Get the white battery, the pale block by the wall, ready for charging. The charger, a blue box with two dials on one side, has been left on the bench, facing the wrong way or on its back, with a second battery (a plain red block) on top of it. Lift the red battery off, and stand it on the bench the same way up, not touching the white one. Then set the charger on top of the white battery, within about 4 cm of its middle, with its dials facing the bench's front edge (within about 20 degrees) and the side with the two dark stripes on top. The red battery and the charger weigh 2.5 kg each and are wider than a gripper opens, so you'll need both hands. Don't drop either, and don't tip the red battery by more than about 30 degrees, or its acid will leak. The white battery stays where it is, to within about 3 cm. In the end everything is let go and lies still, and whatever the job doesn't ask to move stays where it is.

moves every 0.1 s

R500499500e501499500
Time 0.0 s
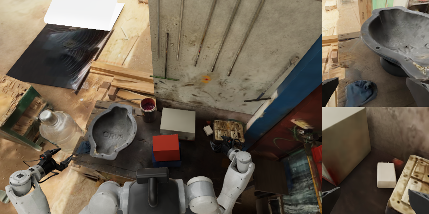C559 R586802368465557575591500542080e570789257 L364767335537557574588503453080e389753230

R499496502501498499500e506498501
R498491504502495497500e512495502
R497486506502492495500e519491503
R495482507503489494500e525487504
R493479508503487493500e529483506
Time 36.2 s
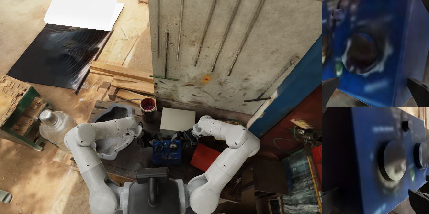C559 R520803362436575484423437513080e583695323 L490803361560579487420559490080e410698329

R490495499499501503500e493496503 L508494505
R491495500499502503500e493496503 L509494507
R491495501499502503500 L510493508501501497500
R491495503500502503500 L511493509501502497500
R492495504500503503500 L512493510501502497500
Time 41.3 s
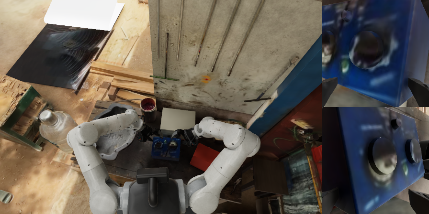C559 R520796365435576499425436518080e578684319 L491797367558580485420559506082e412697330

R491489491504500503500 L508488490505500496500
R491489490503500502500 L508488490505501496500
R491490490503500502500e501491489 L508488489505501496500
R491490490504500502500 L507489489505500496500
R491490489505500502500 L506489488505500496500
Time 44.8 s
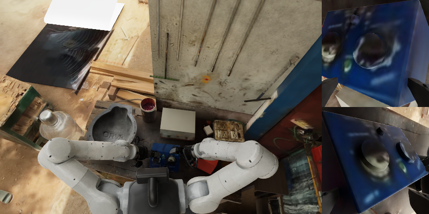C559 R517790340437577513424436507080e582673298 L487791341563575518423557530081e392689308

R493499490497499502500 L503500489
R493499491498500502500 L503500491
R493498493 L503499492
R493498493 L503499492
R493498493498499502500 L504499493
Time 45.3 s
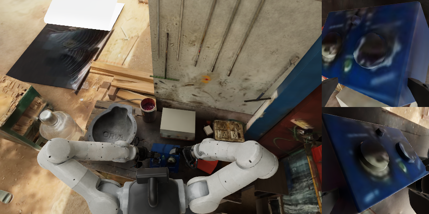C559 R517790339437577512423436508080e582673298 L487791340563575518423557530081e392689308

R494498494 L504499494
R494498494 L504499494
R494498495 L504499494
R493498495 L504499494
R493498495 L504499494
R494498495 L503499494
R494498495 L503499494
R494498495 L504499494
R494498495 L504499494
R494498495 L504499494
R494498494 L503499493
R494498493 L503499492498501499500
R495498491 L502499490497500500500
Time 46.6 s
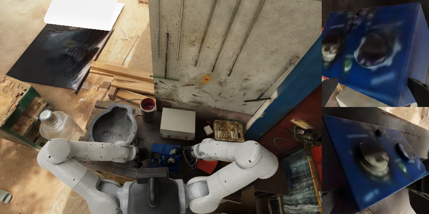C559 R517790339437577512423436508080e582673298 L487791340563576518423557530081e392689308

R495497490499498502500 L502499489497500500500
R496498491498498502500 L502499489497500500500
R496498492 L501500490497500500500
R496499491497500501500 L501500489496500500500
R495499489496500501500 L501500487496500499500
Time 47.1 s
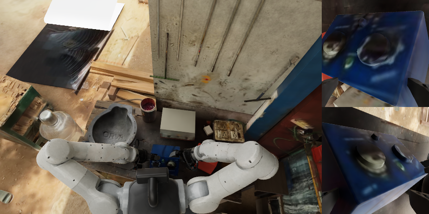C559 R517790334437577507424436509080e582673297 L487791335562577514422558525081e392689307

R495500489496500502500 L501500487496500499500
R495500489496500502500 L500501488496500500500
R495501489496500502500 L501501488495501500500
R495501490496500502500 L501501489495501500500
R495501490495501502500 L501501490495500500500
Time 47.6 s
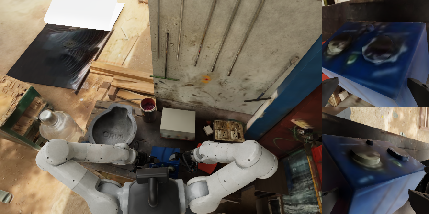C559 R516792329436577501424436514080e581673298 L486793330561579507422559520080e391689307

R495502490495501502500 L501502490495500500500
R495502490495500502500 L501502490495500499500
R495502491495501503500 L501502491495500499500
R495503492495501503500 L501503492495500499500
R495503493495501502500 L502503493496500500500
